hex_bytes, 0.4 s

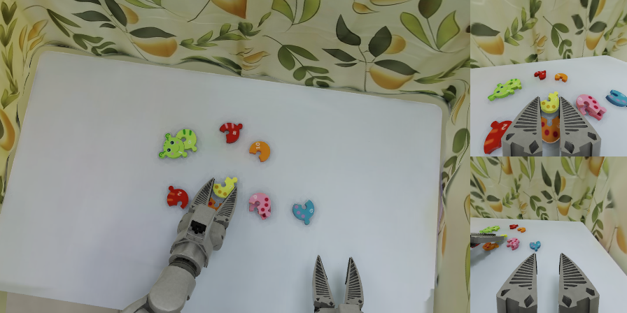R 211 1165 88, 5 49 87, 100 0 -6, 59. L -32 1220 265, 30 54 78, 93 1 -36, 47. Camera 1247, 0 96 27, 100 0 0

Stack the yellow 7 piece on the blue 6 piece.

8008008008008008007DF91F7FE743800800800C28
